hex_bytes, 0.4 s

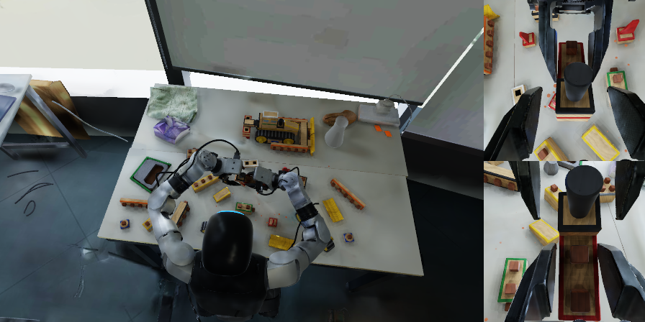R 26 965 491, -83 46 30, 21 -23 95, 31. L -4 941 492, 71 71 2, -21 23 -95, 54. Camera 1107, 0 86 51, 100 0 0

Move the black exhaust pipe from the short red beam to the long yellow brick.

800800800800800800FFF803803820800800800672
